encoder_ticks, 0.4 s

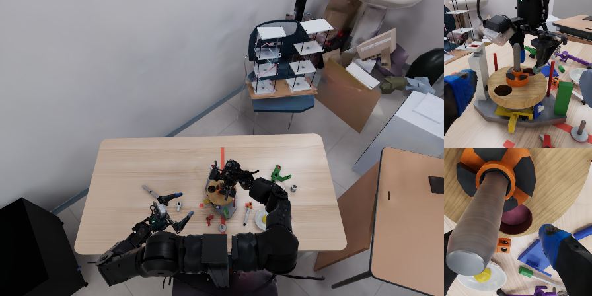R joints 57 11 -75 53 49 28 -73, 332 -44 101, 1 0 -100, 95 -30 1, 49. L joints 7 -56 36 78 -19 -29 -59, 235 138 203, 54 -84 6, -84 -54 0, 83. Camera -131 -18 1224, 52 1 -86, -2 -100 -2
2698,2172,1191,2657,2603,2363,1216,49,2127,1407,2463,2933,1836,1715,1376,83

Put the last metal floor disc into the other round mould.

2679,2321,1246,2968,2686,2262,1124,49,2127,1407,2463,2933,1836,1715,1376,84
